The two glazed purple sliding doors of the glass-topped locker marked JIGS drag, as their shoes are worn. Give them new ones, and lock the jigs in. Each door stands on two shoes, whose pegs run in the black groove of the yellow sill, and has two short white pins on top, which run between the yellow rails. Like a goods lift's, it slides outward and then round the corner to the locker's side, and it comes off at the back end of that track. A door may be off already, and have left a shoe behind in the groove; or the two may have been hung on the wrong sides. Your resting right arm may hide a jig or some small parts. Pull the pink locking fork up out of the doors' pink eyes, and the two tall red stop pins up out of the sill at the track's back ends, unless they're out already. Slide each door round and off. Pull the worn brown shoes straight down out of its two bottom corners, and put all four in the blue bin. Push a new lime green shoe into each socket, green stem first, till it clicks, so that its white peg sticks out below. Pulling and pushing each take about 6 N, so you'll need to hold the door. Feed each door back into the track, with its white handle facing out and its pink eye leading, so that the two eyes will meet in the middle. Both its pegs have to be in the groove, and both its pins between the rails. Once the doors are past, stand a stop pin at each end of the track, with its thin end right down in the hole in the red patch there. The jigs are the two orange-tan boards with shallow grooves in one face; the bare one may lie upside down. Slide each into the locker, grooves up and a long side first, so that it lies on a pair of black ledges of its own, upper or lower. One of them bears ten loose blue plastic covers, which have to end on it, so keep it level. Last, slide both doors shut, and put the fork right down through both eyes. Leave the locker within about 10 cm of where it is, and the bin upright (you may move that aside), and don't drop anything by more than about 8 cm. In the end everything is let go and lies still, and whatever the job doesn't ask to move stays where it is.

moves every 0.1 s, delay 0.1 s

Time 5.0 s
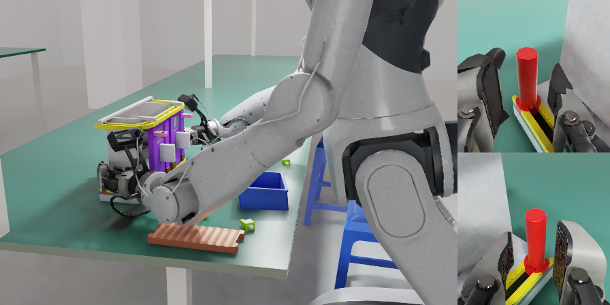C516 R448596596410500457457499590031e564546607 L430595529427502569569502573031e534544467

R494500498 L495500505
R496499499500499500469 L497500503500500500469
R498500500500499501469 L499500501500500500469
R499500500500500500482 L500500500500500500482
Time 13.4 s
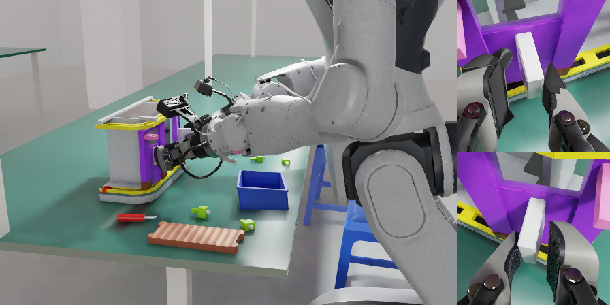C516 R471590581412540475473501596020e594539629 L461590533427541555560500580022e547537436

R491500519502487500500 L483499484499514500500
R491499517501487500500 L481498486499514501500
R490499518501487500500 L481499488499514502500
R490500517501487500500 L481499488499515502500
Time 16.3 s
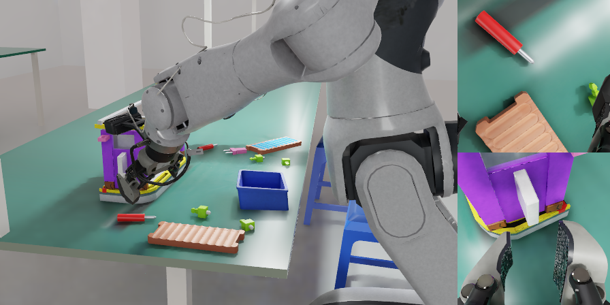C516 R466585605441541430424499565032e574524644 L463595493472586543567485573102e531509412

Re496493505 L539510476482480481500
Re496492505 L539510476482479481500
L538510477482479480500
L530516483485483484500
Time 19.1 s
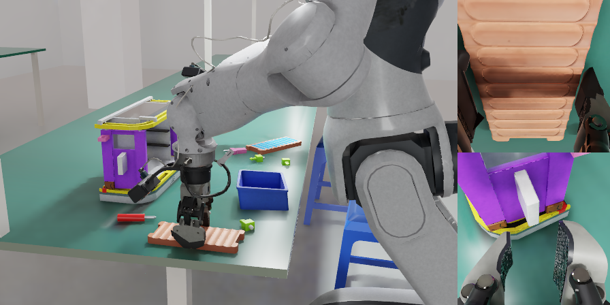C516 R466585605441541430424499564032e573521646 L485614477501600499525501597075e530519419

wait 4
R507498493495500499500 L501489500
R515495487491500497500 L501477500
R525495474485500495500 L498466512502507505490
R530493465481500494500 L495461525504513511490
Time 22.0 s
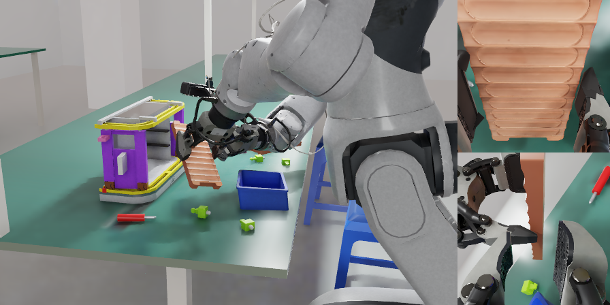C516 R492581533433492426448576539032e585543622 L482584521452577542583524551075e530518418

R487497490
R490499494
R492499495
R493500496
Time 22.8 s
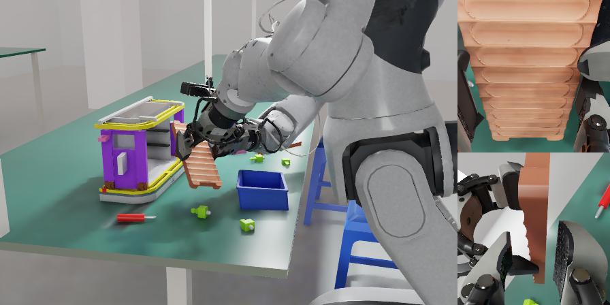C516 R486579528433490426447576538032e581545618 L482584521452577542583524551075e530518418

R496500498
R498500500501501500467
R499501501501501500467
R500500500500500500479
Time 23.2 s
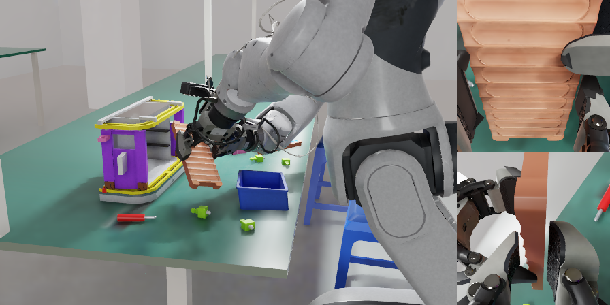C516 R485579527432491427447576539014e581546617 L482584521452577542583524551075e530518418

R500500500500500500486
R500500500500500500486
R500500500500500500486
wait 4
L499500500500500500528
L499500500500500500528
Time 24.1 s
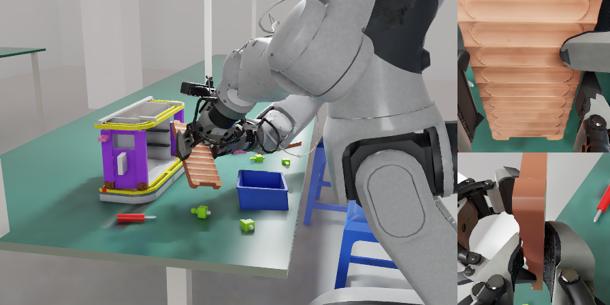C516 R485580527433491427447576539014e581546617 L482584522452577542583524551086e530517418

R498502508495504497490 L505492495500500500524
R495504516491508495490 L512485490500500499507
R491510529486515491490 L504471500505497496500
R489512537481520488490 L493461512510495495500
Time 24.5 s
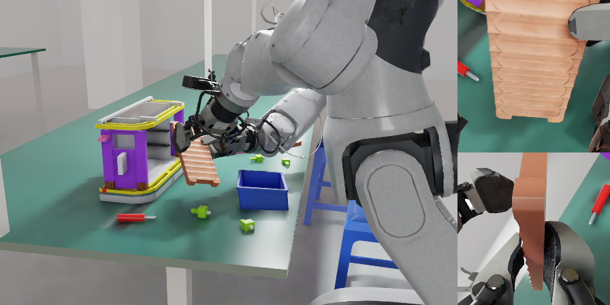C516 R482582536421487440461586533014e585547614 L483575521453577544582518554102e529515417

R488515542478522485490 L478459523514494495500
R488516543477523485490 L472464529515493495500
R489514542478522487490 L475474524511494496500
R490513538480521487490e516504482 L483482517508496497500
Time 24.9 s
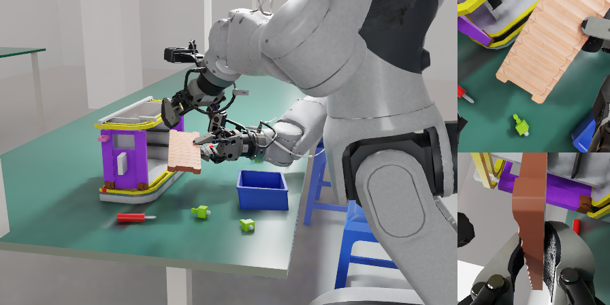C516 R478587552406490469485598514014e590548610 L474563530454571553578504563102e527516418

R492509527486515491490e513503485 L493493508504498498500
R495504518489510494490 L498498503
R497501508494505497490
R499498502
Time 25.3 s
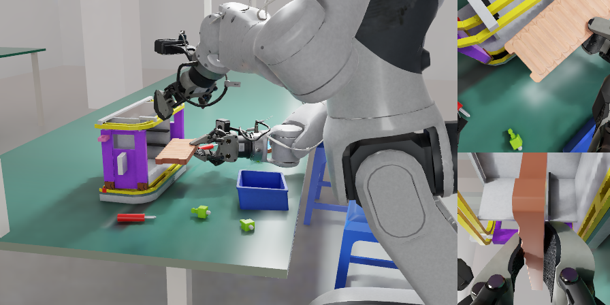C516 R476591561401497486497600500014e593549606 L472561531454570554577501564102e526518421

R499498499
R499498500
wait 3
R496499501
R494499502500500502490
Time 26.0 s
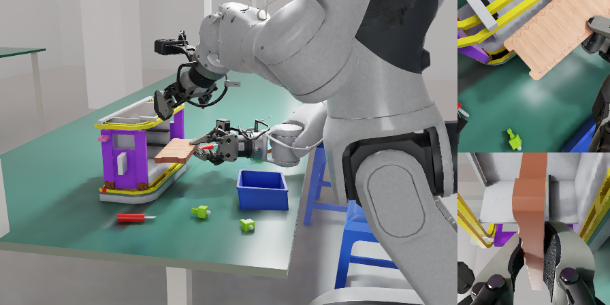C516 R475590561401496486496600500014e593549606 L472561532454570554577501564102e526518421

R494499502
R494500502
R494500502
R495500502
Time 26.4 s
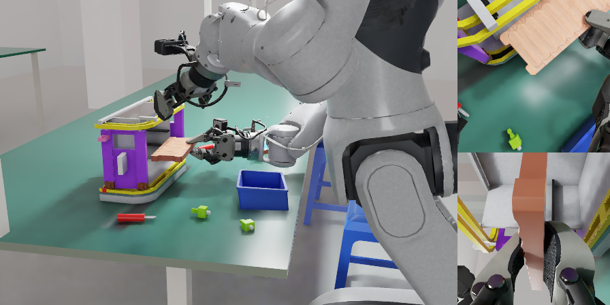C516 R473590562401495486495600499014e592549606 L472561532454570554577501564102e526518421

R495501503
R494501504
R495500504
R495500503
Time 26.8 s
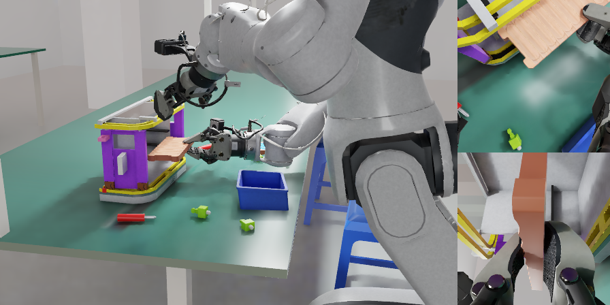C516 R471590563401495486495600500014e590549606 L472561532454570554577501564102e526518421

R494501502500501500490
R494501502
R494500501
R493500502500502500490
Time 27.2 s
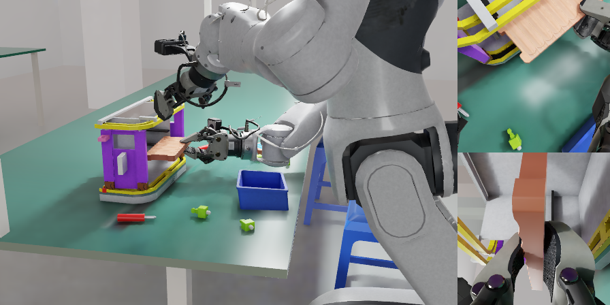C516 R469590563401495487495600500014e589550605 L472561532454570554577501564102e526518421

R495500501
R498500501
hold
hold
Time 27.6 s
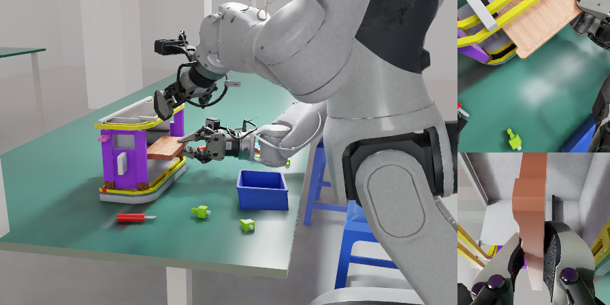C516 R468590564401495488495600499014e587550603 L472561532454570554577501564102e526518421

R496501500501502500490
R492502500501505501490
R489501501500505501490
R489500501499503500490
R491500501
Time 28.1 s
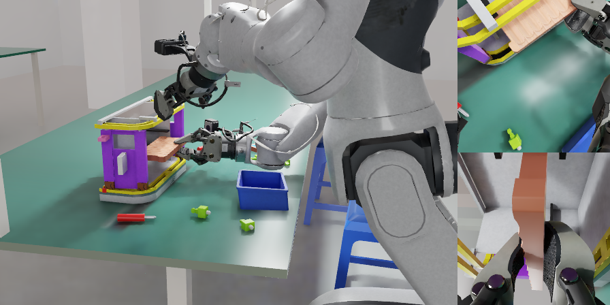C516 R465590564400494493494600500014e585551601 L472561532454570554577501564102e526518421

R491501501
R490501502
R491500502
R491500502
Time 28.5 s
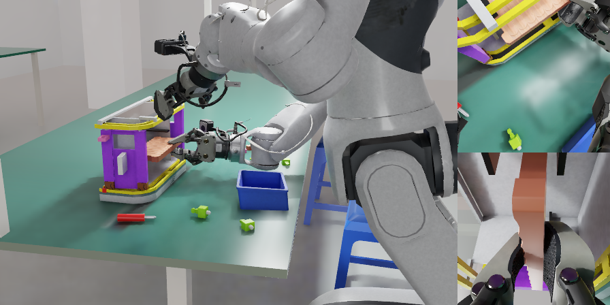C516 R461591565400494494494600500014e582551600 L472561532454570554577501564102e526518421

R491500501
R491499502
R491500502
R491501502
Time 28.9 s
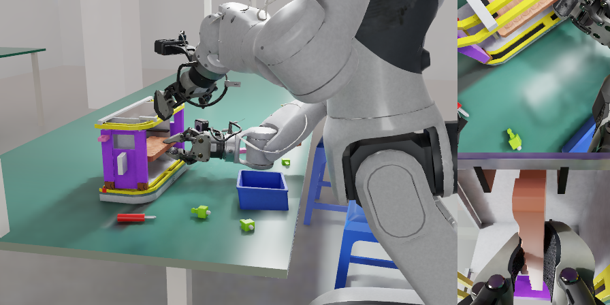C516 R458591565400494494494600500015e580551599 L472561532454570554577501564102e526518421

R492500501
R495499501
R495501501
R494503501
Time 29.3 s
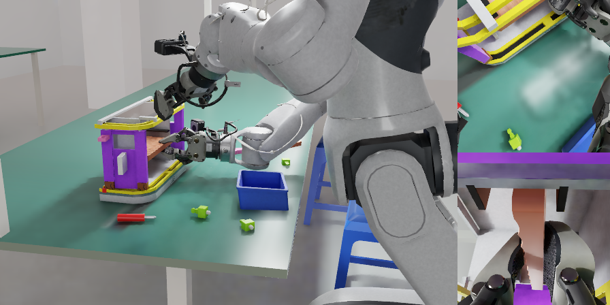C516 R455591566400494494494600500015e577550598 L472561532454570554577501564102e526518421

R494503501
R496501501500501500517
R498501500500501500517
R499501500500500500514
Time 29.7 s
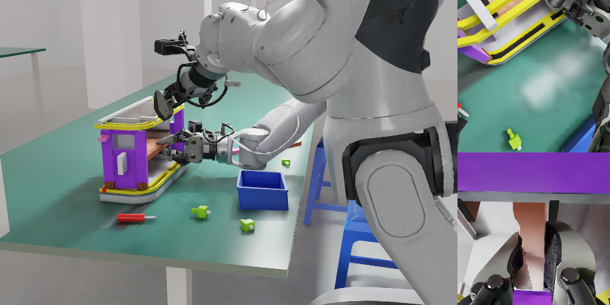C516 R454592566400494495494600500027e576550598 L472561532454570554577501564102e526518421

hold
R501502500
R501502500
R501502500
R501502500
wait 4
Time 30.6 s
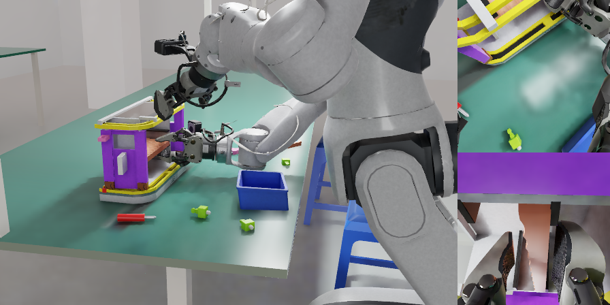C516 R454592566400494494494600500029e577550598 L472561532454570554577501564102e526518421

R510501498
R520501495
R532501493
R537501492501499500500
R536503505508493497540
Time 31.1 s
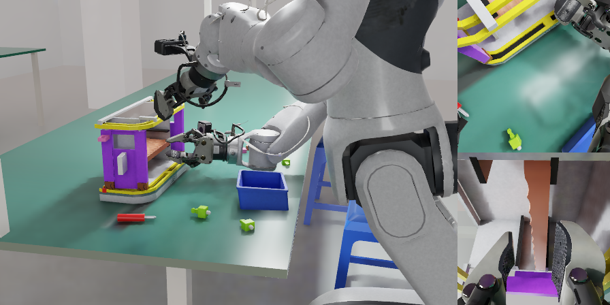C516 R464592564400494494494600501029e584550603 L472561532454570554577501564102e526518421

R533504518514487494540
R532502534520483493540
R534502537523481492540e529471560
R535502541525479492529e525463560
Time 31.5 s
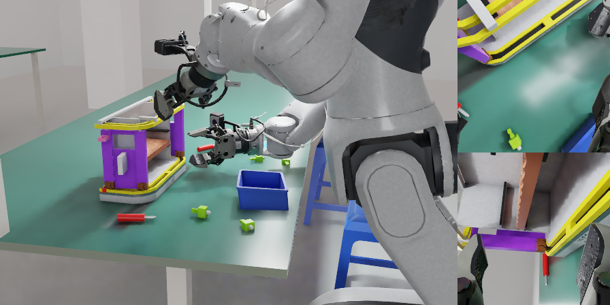C516 R478594572405509471502597526086e595542620 L472561532454570554577501564102e526518421

R536502543526479492515
R536501545527478492500
R537501544527477491500
R535501546527478491500
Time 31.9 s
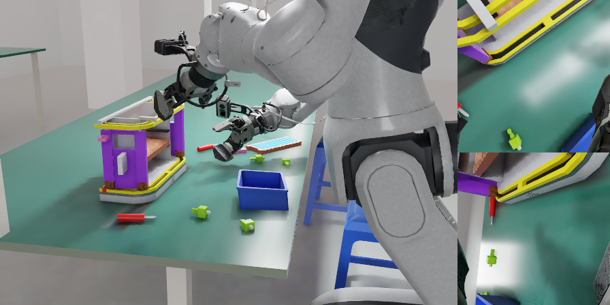C516 R493597588421536451500580559101e601525641 L472561532454570554577501564102e526518421

R535500546527478492500
R535501545527477492500
R535501544527477491500
R534501544527478491500
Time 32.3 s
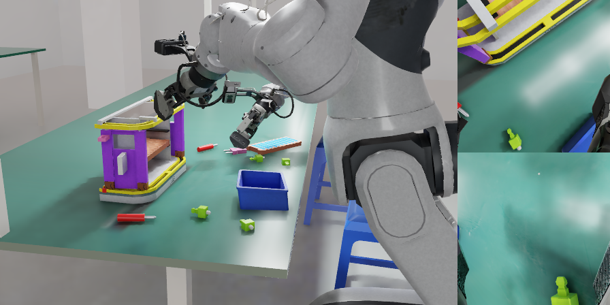C516 R509599605445565448485553583101e601506653 L472561532454570554577501564102e526518421

R534501544527478491500
R534501543526477491500
R534500542526477491500
R534502541526478492500
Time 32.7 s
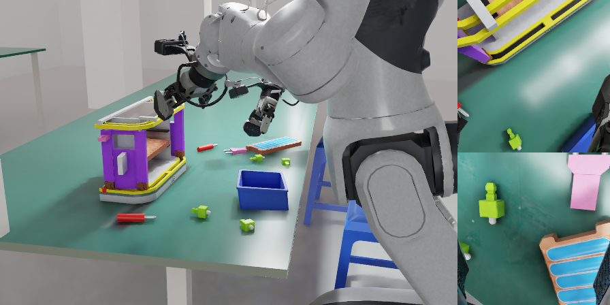C516 R524600623472589465461523589101e601494657 L472561532454570554577501564102e526518421

R533504539524479492500
R529510532520482492500
R522515525517485494500
R511519510508492497500
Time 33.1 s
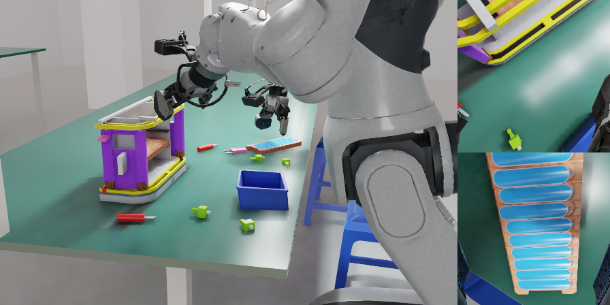C516 R536604638488599490439501579101e601490658 L472561532454570554577501564102e526518421

R503521498
R499514497
R499505497
hold
